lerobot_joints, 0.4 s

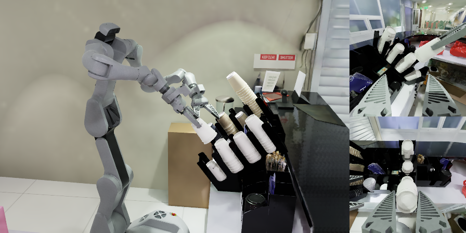R joints 29 -63 -117 -139 116 -7 -59, 426 -93 370, 69 18 -70, 25 -97 0, 68. L joints 75 30 -1 -126 -12 51 -43, 422 100 320, 60 -63 -50, -73 -69 -1, 119. Base. Camera 931 -1700 1018, -35 87 -34, 93 37 0
{"right_j1.pos": 28.9, "right_j2.pos": -63.5, "right_j3.pos": -117.4, "right_j4.pos": -139.1, "right_j5.pos": 116.1, "right_j6.pos": -7.1, "right_j7.pos": -59.0, "right_grip.pos": 56, "left_j1.pos": 75.0, "left_j2.pos": 30.4, "left_j3.pos": -1.4, "left_j4.pos": -126.4, "left_j5.pos": -12.0, "left_j6.pos": 51.0, "left_j7.pos": -42.5, "left_grip.pos": 99, "forward.pos": 0.0, "left.pos": 0.0, "turn_left.pos": 0.0}

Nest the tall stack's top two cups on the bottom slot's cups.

{"right_j1.pos": 21.7, "right_j2.pos": -65.9, "right_j3.pos": -122.3, "right_j4.pos": -142.2, "right_j5.pos": 105.2, "right_j6.pos": -2.0, "right_j7.pos": -60.0, "right_grip.pos": 56, "left_j1.pos": 75.0, "left_j2.pos": 30.4, "left_j3.pos": -1.4, "left_j4.pos": -126.4, "left_j5.pos": -12.0, "left_j6.pos": 51.0, "left_j7.pos": -42.5, "left_grip.pos": 100, "forward.pos": 0.0, "left.pos": -0.1, "turn_left.pos": 0.0}
